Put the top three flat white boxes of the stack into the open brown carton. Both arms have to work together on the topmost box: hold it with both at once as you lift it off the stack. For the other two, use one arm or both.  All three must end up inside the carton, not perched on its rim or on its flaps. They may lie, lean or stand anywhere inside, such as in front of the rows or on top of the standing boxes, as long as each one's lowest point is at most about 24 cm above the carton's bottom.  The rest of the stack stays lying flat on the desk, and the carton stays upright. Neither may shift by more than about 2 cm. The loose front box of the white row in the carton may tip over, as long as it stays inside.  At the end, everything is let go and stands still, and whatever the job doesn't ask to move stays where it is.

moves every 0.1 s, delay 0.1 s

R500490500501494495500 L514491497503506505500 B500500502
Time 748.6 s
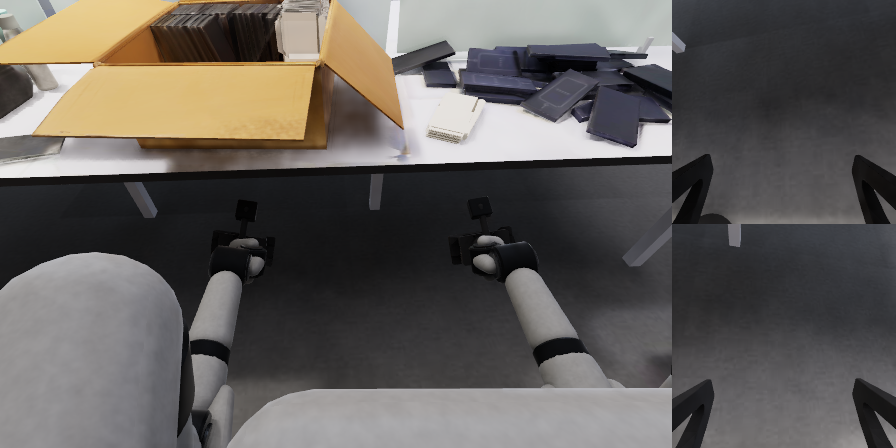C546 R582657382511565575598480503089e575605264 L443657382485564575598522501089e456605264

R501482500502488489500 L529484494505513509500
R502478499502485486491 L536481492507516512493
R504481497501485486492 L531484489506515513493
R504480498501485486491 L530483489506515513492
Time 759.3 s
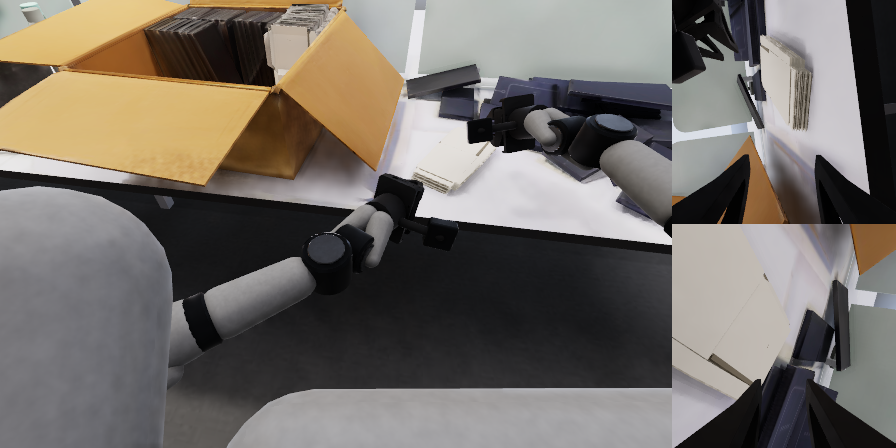C546 R581595413477555580485417553028e603565285 L535600366559530575482596476041e436581278

B510484507
B510484507
B510484507
B511484507
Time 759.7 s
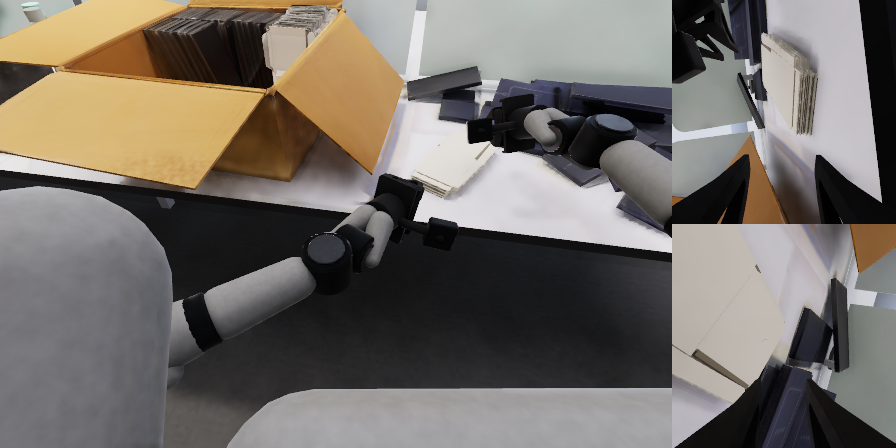C546 R582597415477555580484417553028e605566288 L537602367558530576483596476041e438583278

B511484507
B511483507
B511483507
B510483507
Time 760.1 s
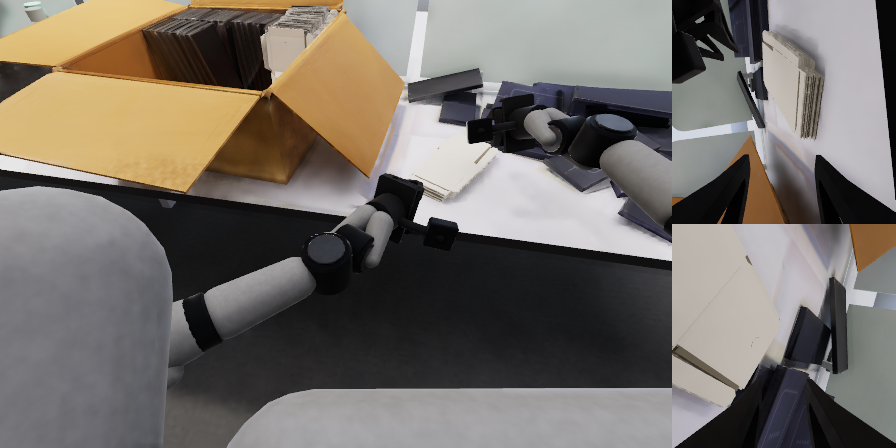C546 R581595415477555580485417553028e604564288 L536600368558530576483596476041e437581279

B510484507
B510484507
B511484507
B511484508
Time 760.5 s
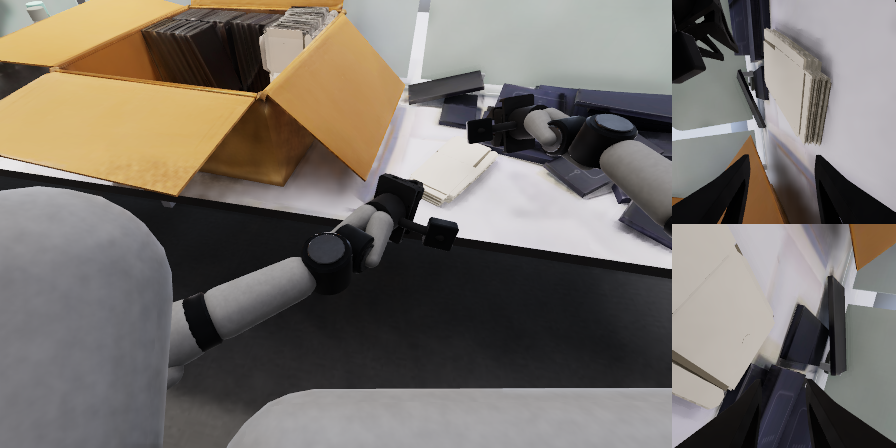C546 R581593416477555580484417553028e605562288 L536598368558530576483596476041e438579279

B511483507
B511483507
B510483507
B510484507
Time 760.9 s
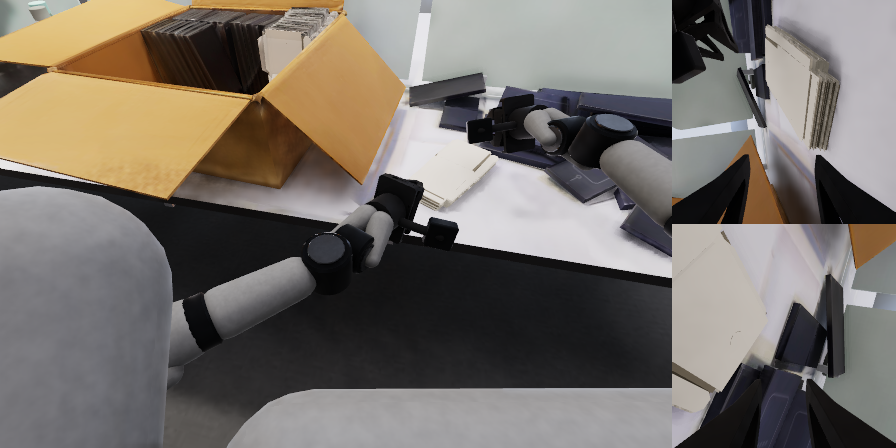C545 R583590417476555580484417553028e607560290 L538595369557530576483596476041e440576280

B510484508
B511484507
B511484507
B508487505
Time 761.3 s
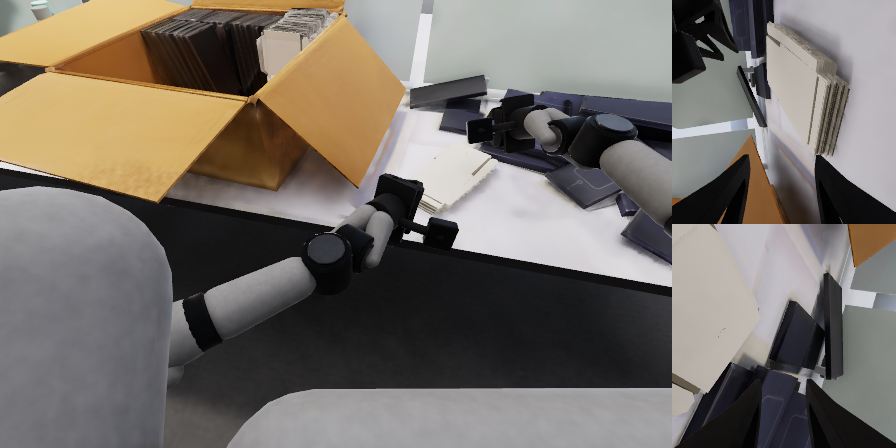C546 R580595415477555580485417553028e602564287 L535599368558530576482596476041e436581279

B505491503
B502495501
hold
hold
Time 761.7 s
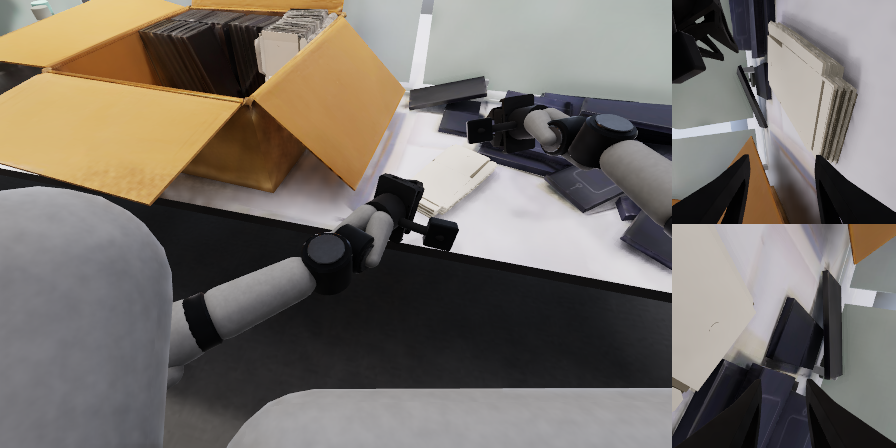C545 R586595416478555580485417553028e607564288 L541599368559530575482596476041e441581281

hold
R500507501 L503508507501499500500
R499512502500499499500 L505514512
R498514502 L507515512500498500500
R495510502 L508507508
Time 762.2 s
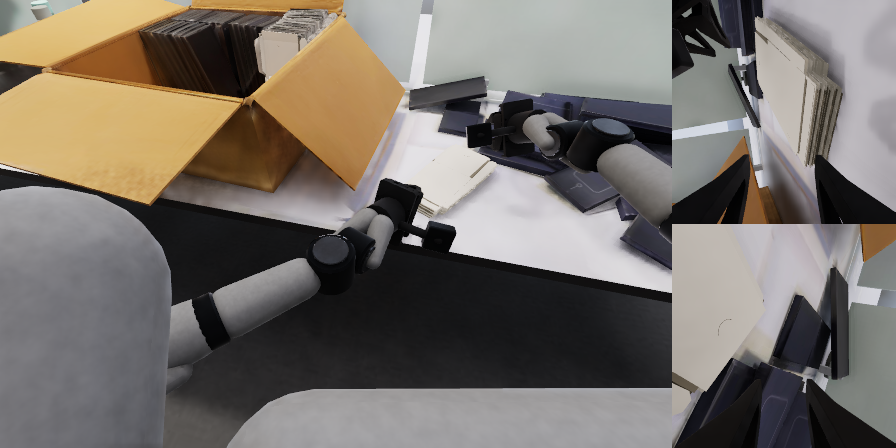C545 R587599416479556580484417554028e606565289 L542605371557532575480595475041e444582282

R496507502 L506505506
R496507502501498501500 L504505504
R497508502 L503504503
R497506502 L503502503
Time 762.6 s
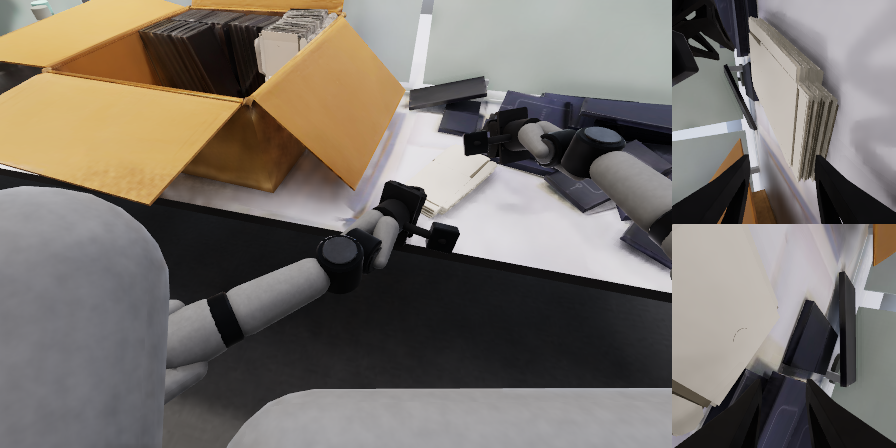C545 R587604416477557579484418554028e605566290 L544607373557532576480595475041e447583283

R497503502 L502503504
R497504502 L503503503
R498503502 L502502502
R497500502 L502500501
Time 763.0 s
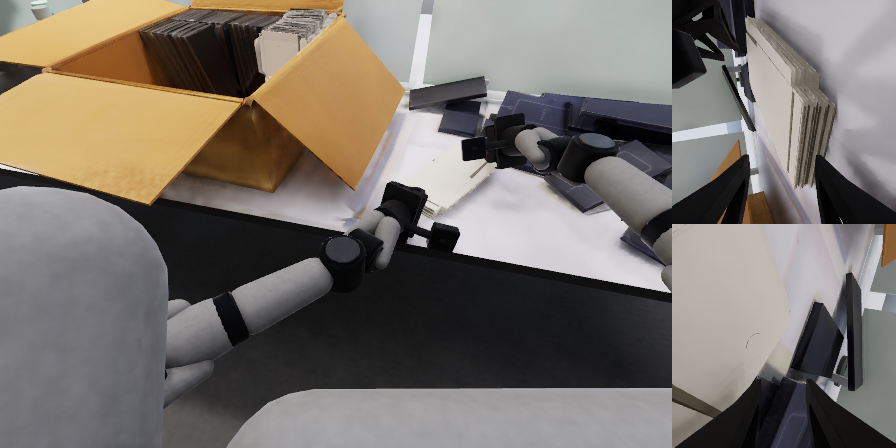C545 R586606417477556579484417554028e604567290 L544609374557532576481595475041e448584284

R497497502
R498497501
R498497501
R499497501
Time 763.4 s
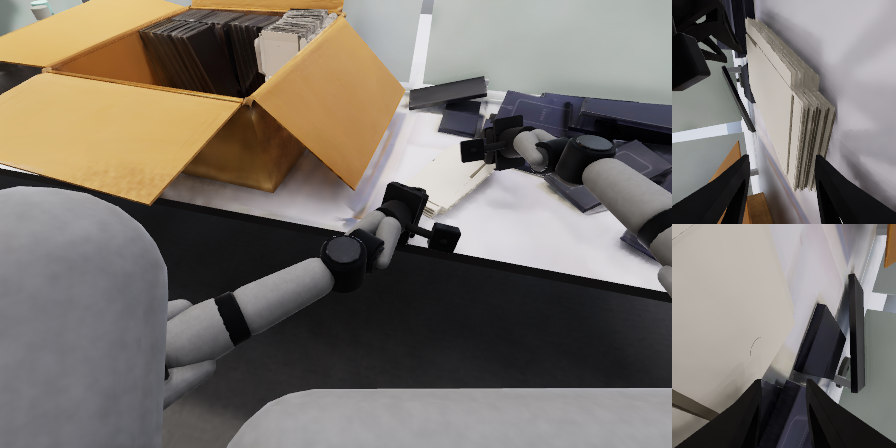C545 R586606417477556579484417554028e603567291 L545609374557531576481595475041e448584284

R499497501
R499498501
hold
hold
hold
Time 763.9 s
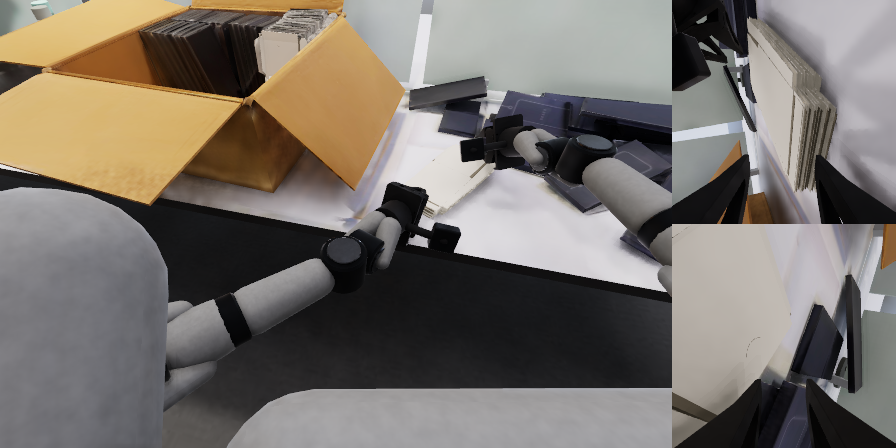C545 R586606417477556580484417553028e603567291 L545609374557531576481595476041e449585284

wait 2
R499501501 L502499502
R498502502 L504498505
R498503503 L505497505
R498503502 L503496504
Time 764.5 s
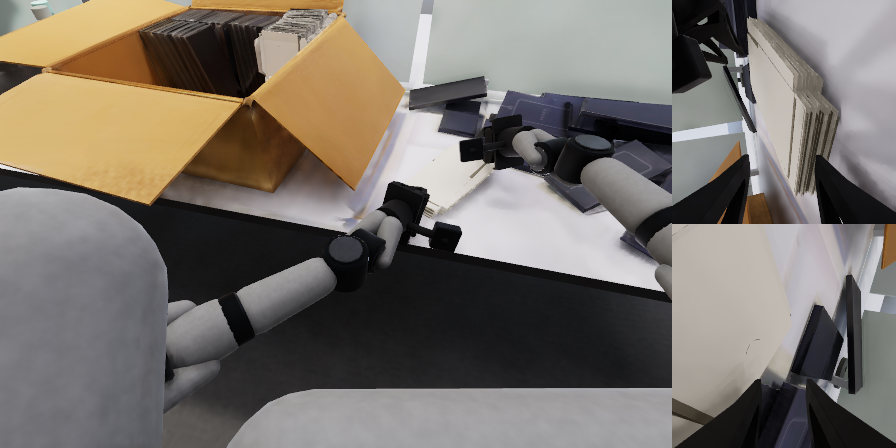C545 R585607418477556580484417553028e602567291 L545609375557531576482595475041e449585284

R499503501 L501498502
R500503501 L500498501
R500505500
R500504500 L500498501
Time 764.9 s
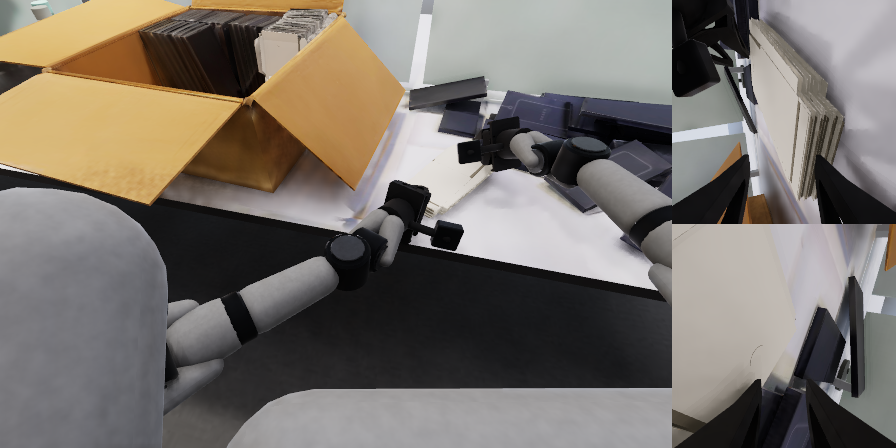C545 R585608418477556580484417553028e601567292 L546608376557530576482595475041e450585285

R500504500 L500498501
R501506500 L500498501
R500506500
R501506499
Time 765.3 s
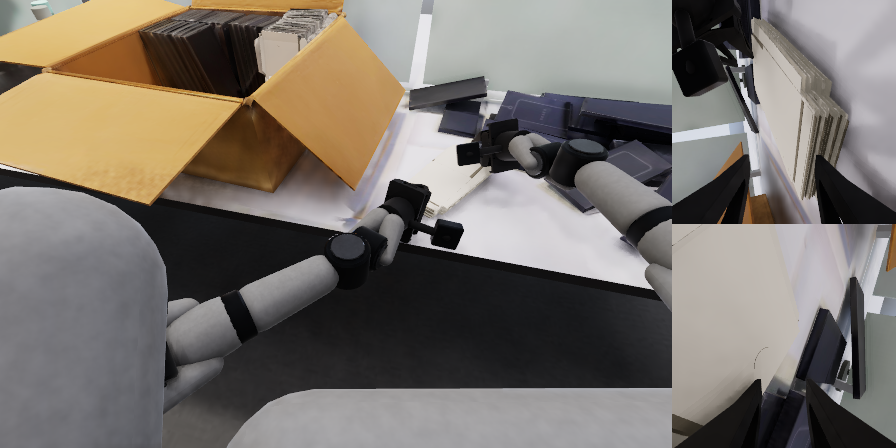C545 R585609419477555580484416553028e601568293 L546608376557530576482595476041e450585285

R501507499
R501508499
R500500500500500500500
R500500500
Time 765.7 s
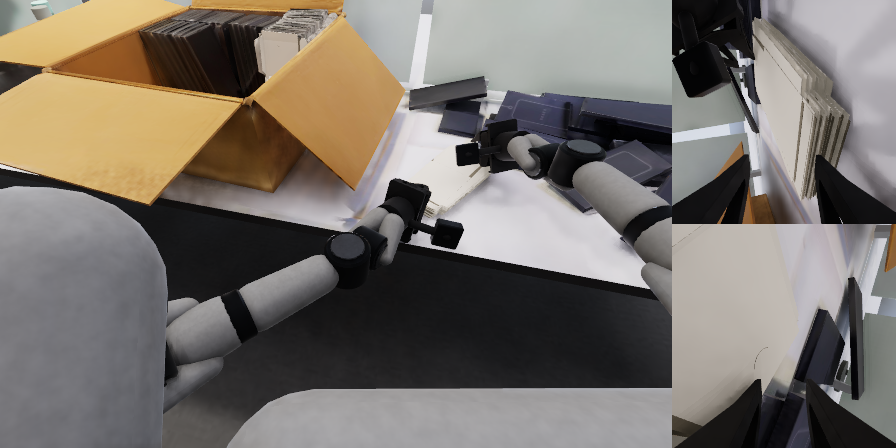C545 R585609419476554581484416552028e600568293 L546608376557530576482595476041e450585285

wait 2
L500501501
L500501503
L500501503
L499500502
hold
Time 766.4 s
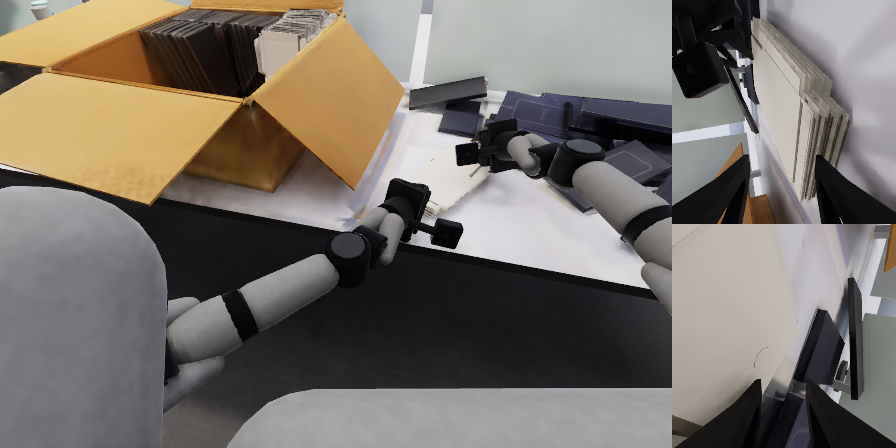C545 R585609419476554581484416552028e600568293 L546608376557530576482595476041e450585285

hold
R500503499
R500505499
R500505499
R500505499
R500505498
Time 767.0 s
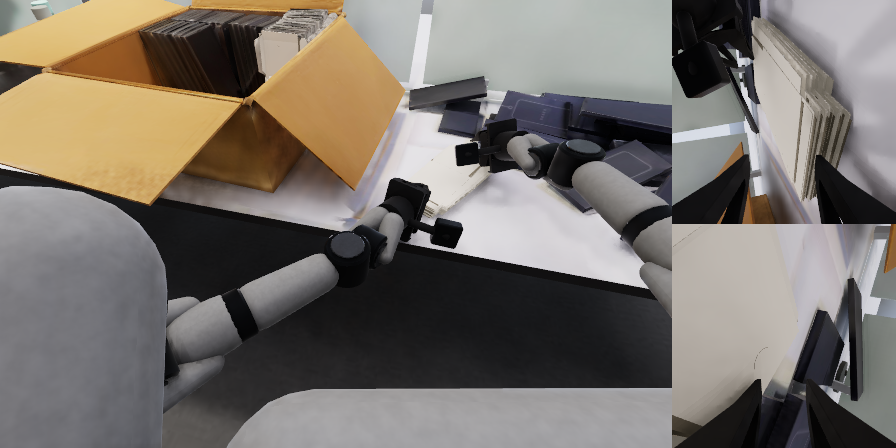C545 R585609419476554581483416551028e600568293 L546608377557530576482595476041e450585285

R499505496
R497505494
R497506492
R498506491
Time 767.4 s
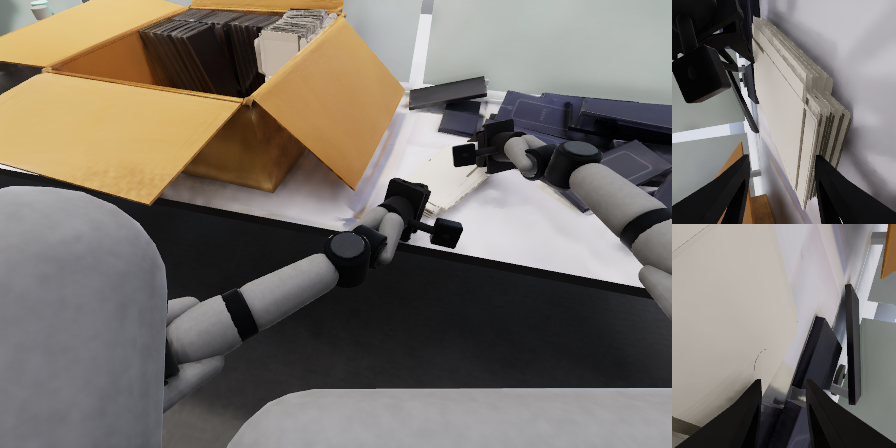C545 R582609418475553581483415550028e601569292 L546608377557530576482595476041e450585285

R499506490
R498506489
R497506489
R500507492
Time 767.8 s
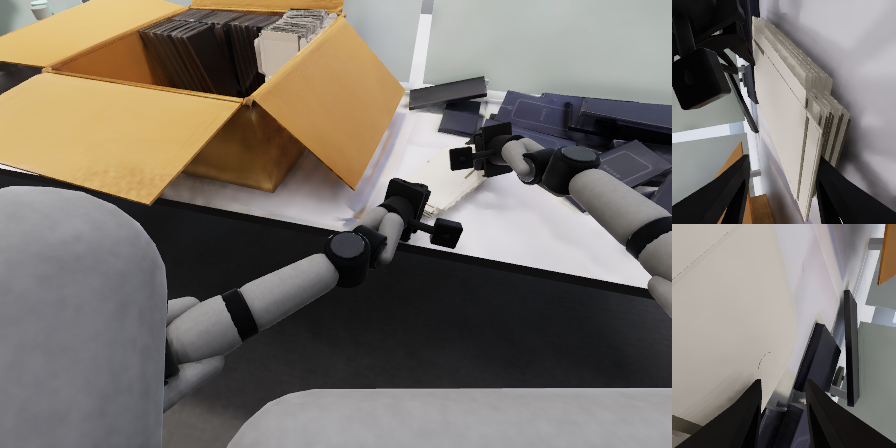C545 R580609415475553581483415550028e603570289 L546608377557530576482595476041e450585285

R500507492
R499506492
R499507491
R498507492
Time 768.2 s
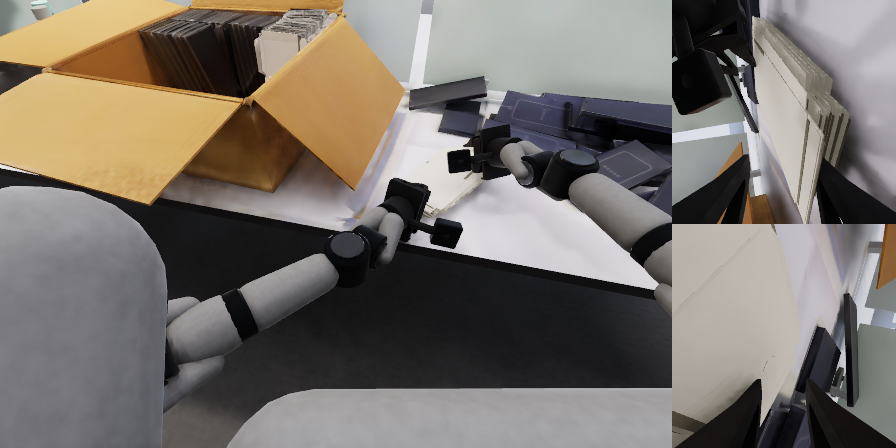C545 R579609414475553581483415550028e604571287 L546608377557530576482595476041e450585285

R498507491
R497507491
R500508493
R502507496
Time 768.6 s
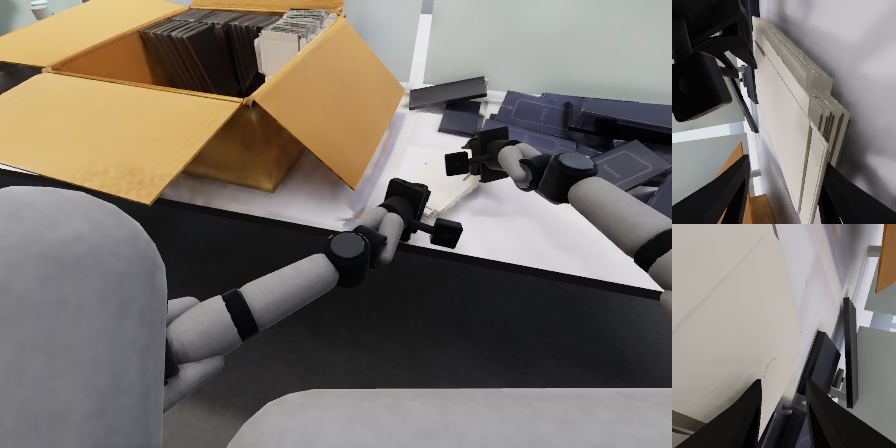C545 R577609412475553581483415550028e605571286 L546608377557530576482595476041e450585285

R502507497
R502507497
R502507497
R502506497
R501506497
R501505497
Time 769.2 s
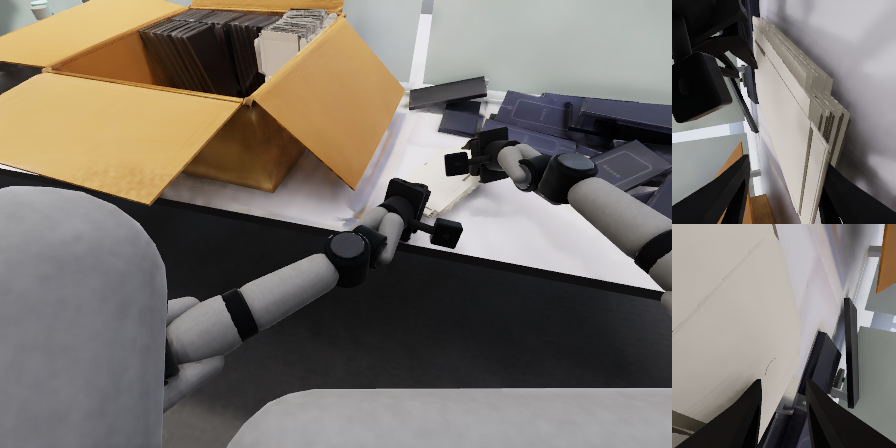C545 R577609411475553581484415550028e606571285 L546608377557530576482595476041e450585285

R501505498
R501505498
R501505498
R501504498 L498500498
R501504498 L496500496
R501504499 L495500495
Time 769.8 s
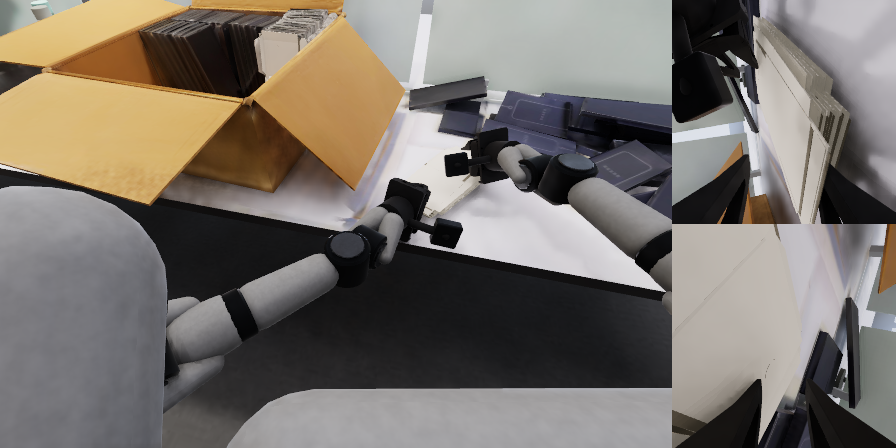C545 R577609411476553581484415551028e606571285 L546608377557530576482595476041e450585285

R501504499 L496500495
R501488499 L497501495498500497495
R501473499 L498501496495500495495
R505470488502496500500 L497500497497500496495
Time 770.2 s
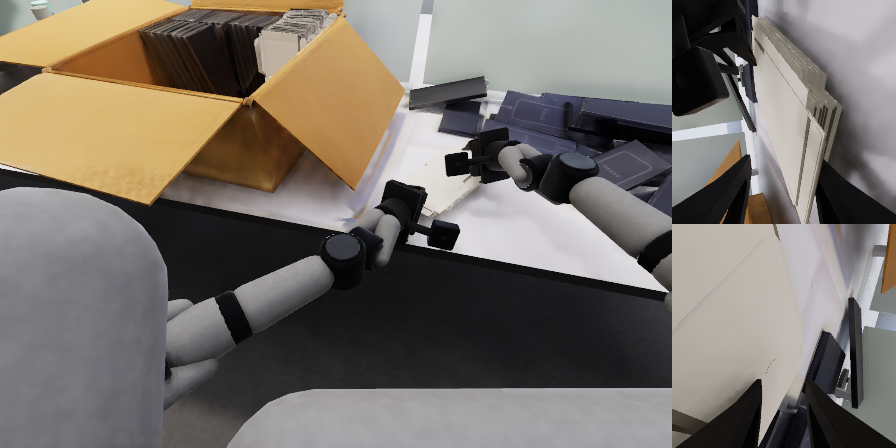C545 R577609410476556579484417553028e607570284 L544608375558531575483595474038e449585284

R509467480506492502500 L498499497499500499495
R510477472507488502500 L498501496500500500495
R509481471508486502500 L498501496500500500495
R503483470508484503500 L498502497500500500495
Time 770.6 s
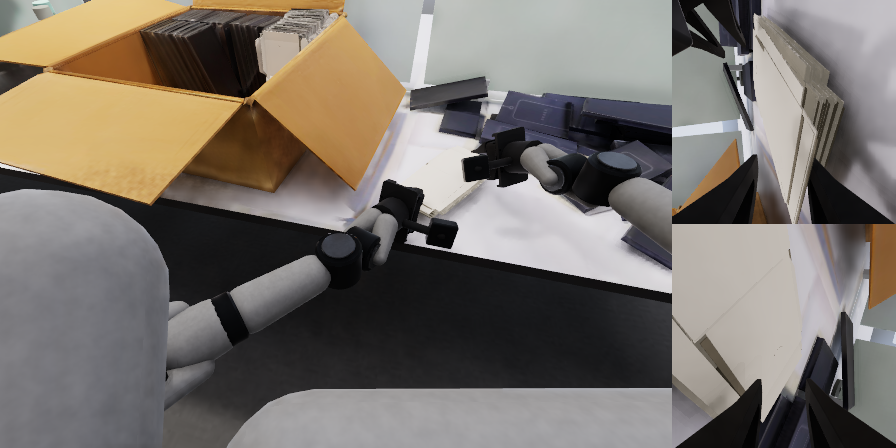C545 R579604399465554576479416550028e615565277 L544608375559531575485595472030e448585283

R500481470508484504500 L499501498500500500495
R502482485506491502500 L499501498500500500495
R501482487506492502500 L499501498500500499495
R498479486507490503500 L500501498500500499495
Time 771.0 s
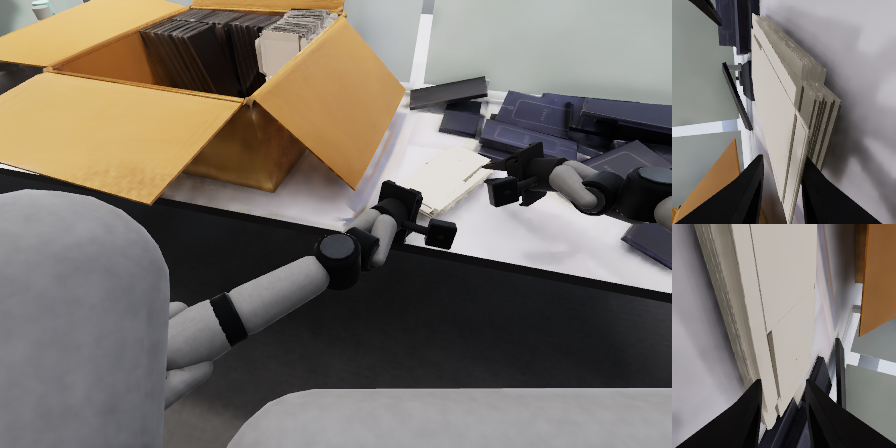C545 R579604387449549571474413542028e621561270 L543608375559531575485595472021e448585283

R500481483507489502500 L500501498499500500495
R501483493506494501500 L500500499500500500495
R500483496506495502500 L500499500500500500495
R499482495506495502500 L500500500500500500495
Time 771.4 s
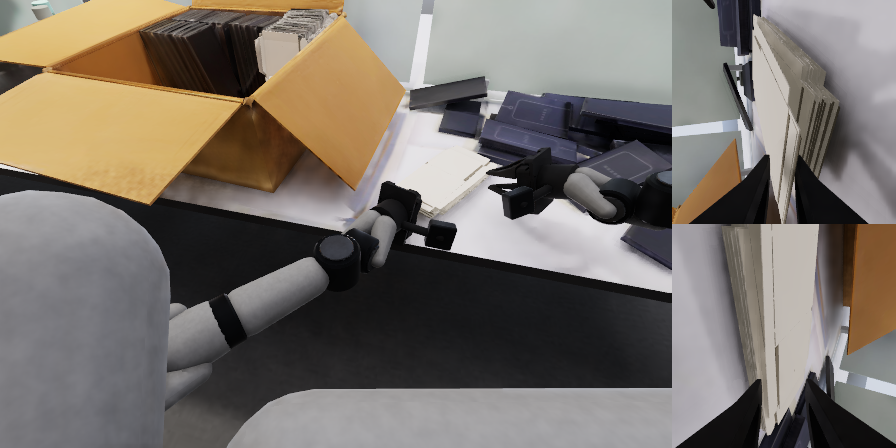C545 R579603381441546566472411536028e623559268 L543608374559530575486595472014e447585283

R500483494506495502500 L500500500500500500495
R501484496505495501500 L499500500500500500495
R498483497505495501500 L500500500500500500495
R499483498505496501500 L500501500500500500495
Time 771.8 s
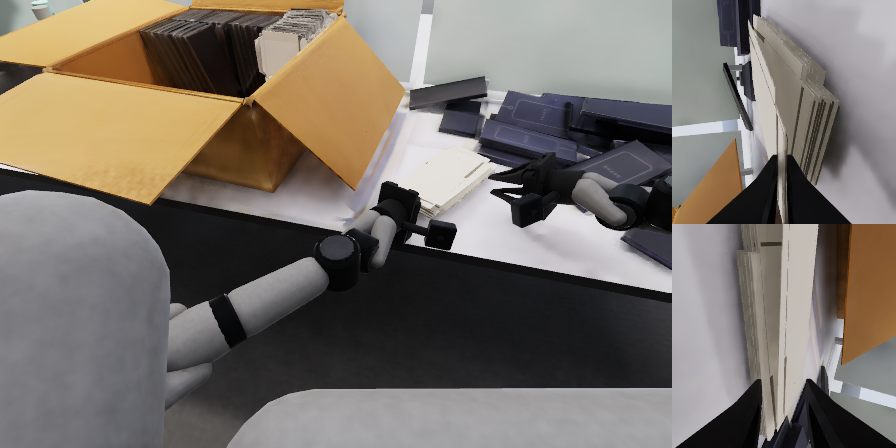C545 R579602377436545563471411534028e623558267 L543608374559531575486595472005e447585283

R500483498506496501500
R499484498506496502500
R499484501505497501500 L500499500500500500508
R499484504504498501500
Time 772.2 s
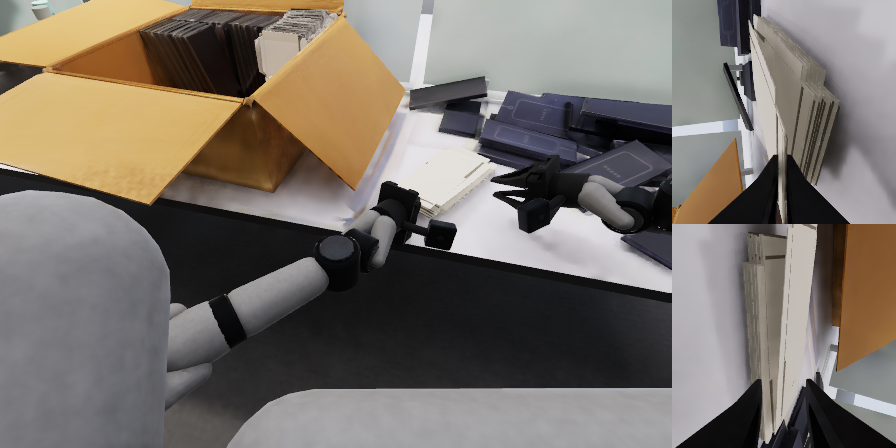C545 R579602374434543561470410531028e624557266 L543608374559530575486595473005e447585283

R500484506504499501500
R500484506504500501500
R499483506504499501500
R499483506505499500500
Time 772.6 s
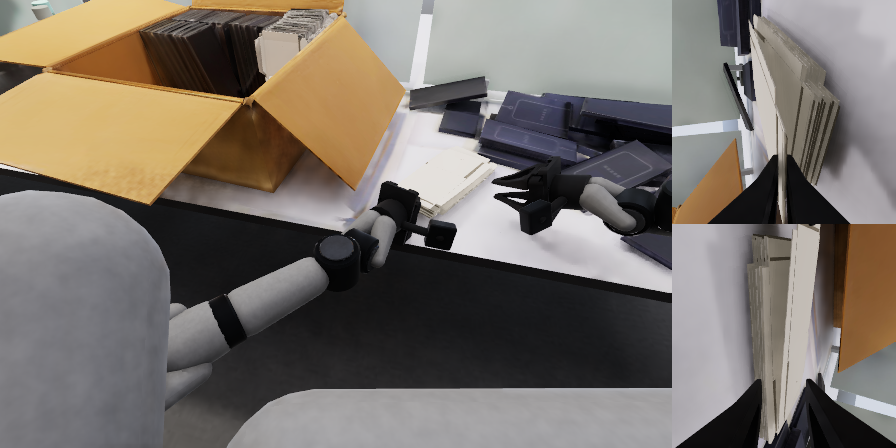C545 R579602374434543561470410531028e624557266 L543608374559530575486595473005e447585283

R498486505504499500500
R499493503
R499497501
R500498500
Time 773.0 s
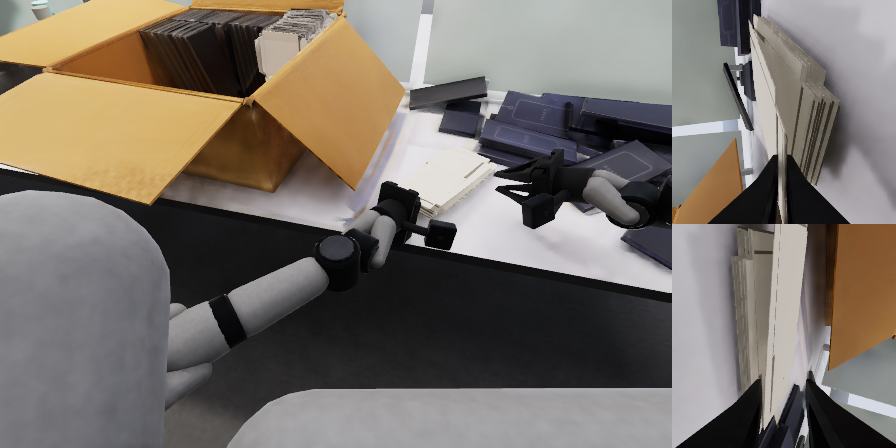C545 R580599376434542562470409528028e624556266 L543608374559530575486595473005e447585283

R500498500
hold
hold
hold
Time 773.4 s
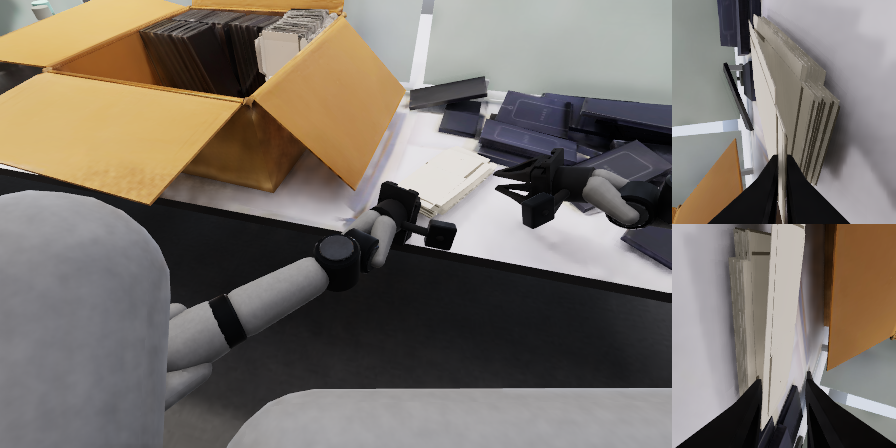C545 R579599376433541562470409528028e624557266 L543608374559530575486595473005e447585283

R500515500 L506500494
R500530500 L512500488500499500500
R499529499 L512499489
R497522497 L515500486
R497513498 L516500484499499500500
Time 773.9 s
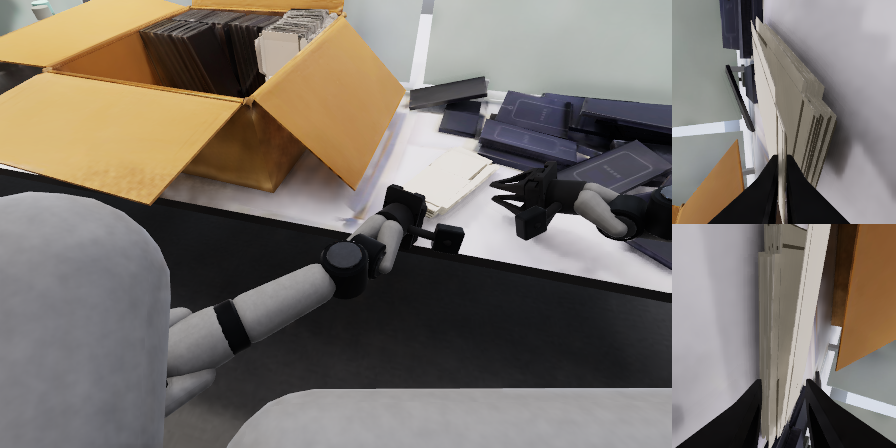C545 R580606376434541563469409527028e622562267 L545608372558530576486595473005e448586282

R492508505 L514500487
R487505509 L508501494
R485502511
R490503506
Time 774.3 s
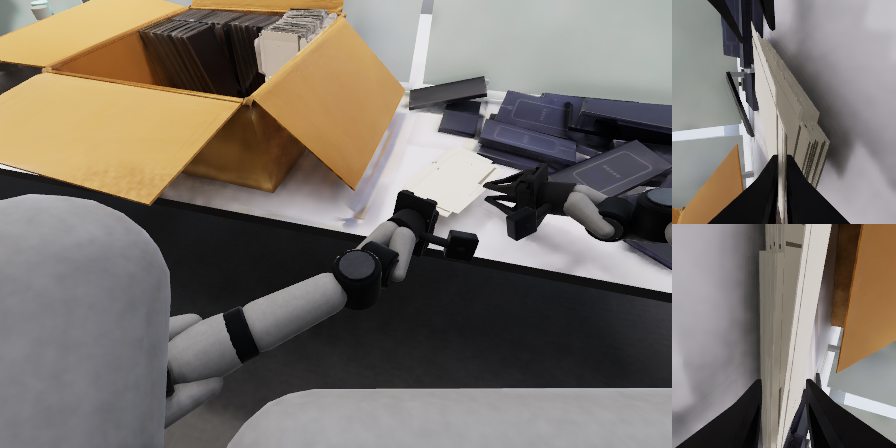C545 R576607380433539563470408526028e619565269 L549607368558530576487595473005e450587282

R493505504
R493505503
R492505504
R493504504
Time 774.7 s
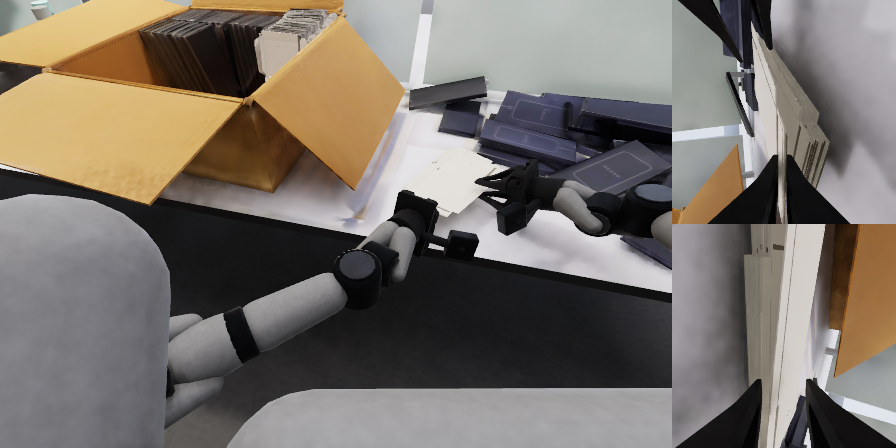C545 R574607381433539563470408526028e618567271 L549607368558530576487595473005e450587282

R494505504
R493505504
R494504504
R496503502
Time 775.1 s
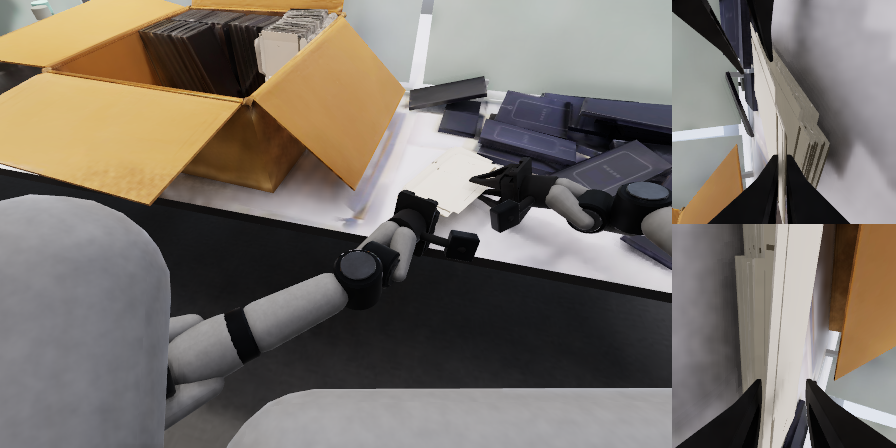C545 R572608383433540563470408526028e617568273 L549607368558530576487595472005e450587282

R498503501
R498503500
R498503500
R498503499
R498503500
R499503500
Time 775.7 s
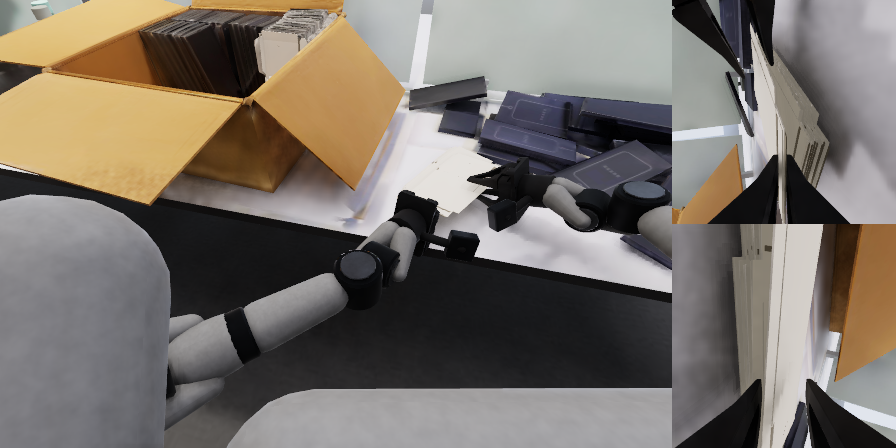C545 R572608383433540563470408526028e616568273 L549607368558530576487595472005e450587282

hold
R501502500
R501501500
hold
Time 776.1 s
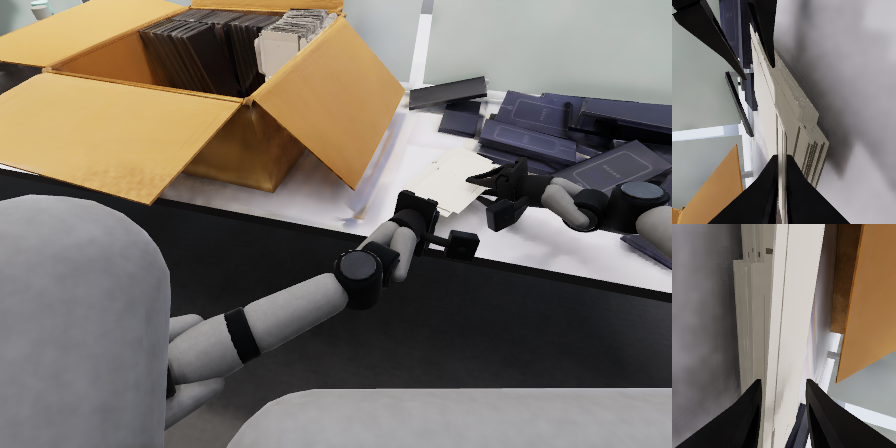C545 R571608383433540563470409527028e616568273 L549607368558530576487595472005e450587282

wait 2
R501500500500500500495 L500499500500500500506
R501500500500500500495
R500500500500500500492
R499499499500500500492
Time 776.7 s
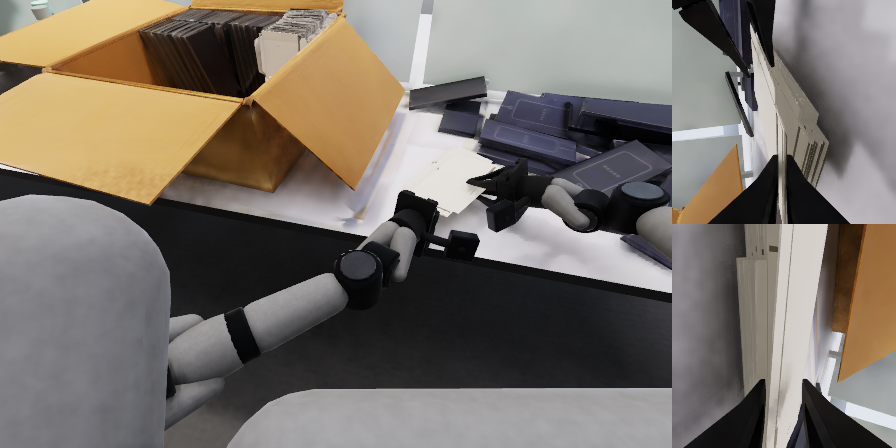C545 R572609384434541563470409527022e616568273 L549607368558530576487595472005e450587282

R499498500500500501492
R499498500500500501492
R499497500500500501494
R500498500500500500495
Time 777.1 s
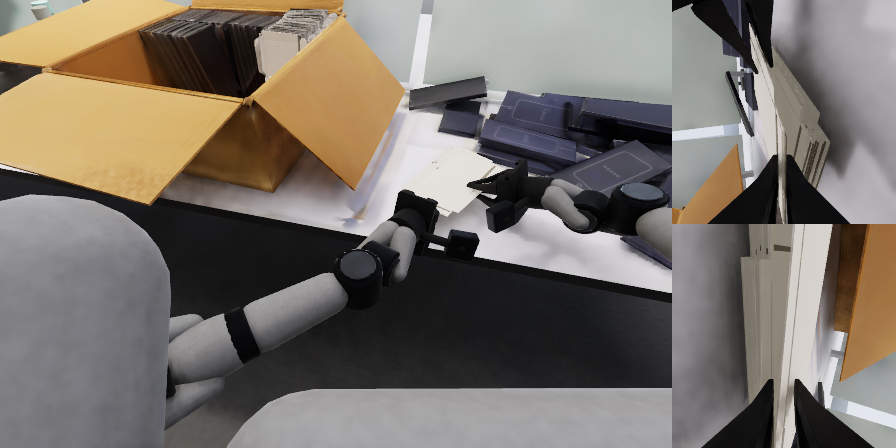C545 R572609384434541563470409528012e616569273 L549607368557530576487595472005e450587282

R499498500501500500495
R498499500501499500495
R498499499500499500506
R500492499504500504500 L500491500504500498500
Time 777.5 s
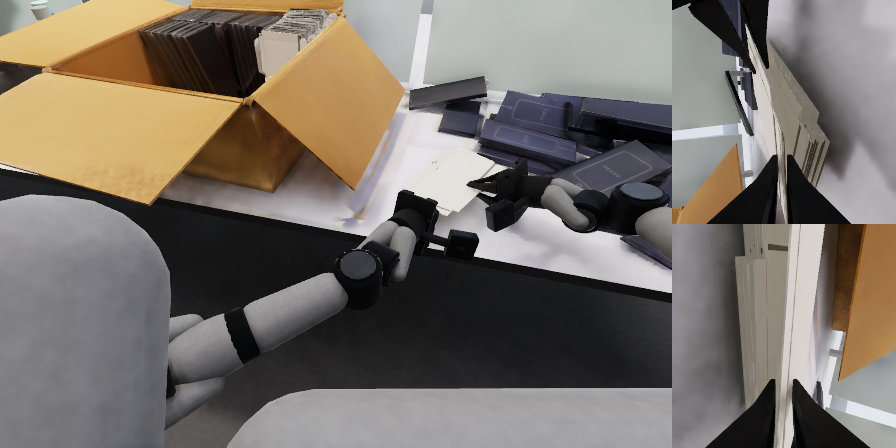C545 R572609384434541563470409528010e616569273 L549607368557530576487595472005e450587281

R500482499508500509500 L500482499509501496500
R498476499511499512500 L500476500511501495500
R498478498510499511506 L500475499511501494500
R500479499510500511500 L501475499512501494500
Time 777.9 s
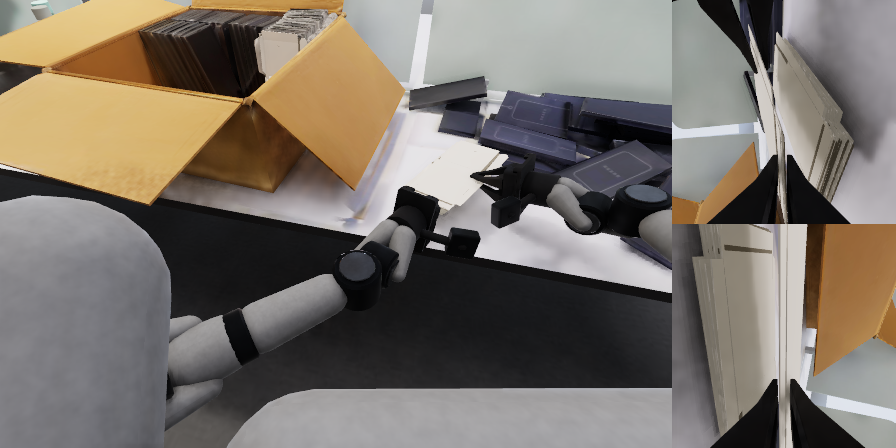C545 R572601384429524567482403516007e616570272 L549601368559519578492598482005e450587281

R499479499510500512506 L501476498512501494500
R499478499510500512500 L501475499511501494500
R499478499510500512506e486524497 L501474499511501494500
R499487500506500507500e488521498 L501483499508501496506
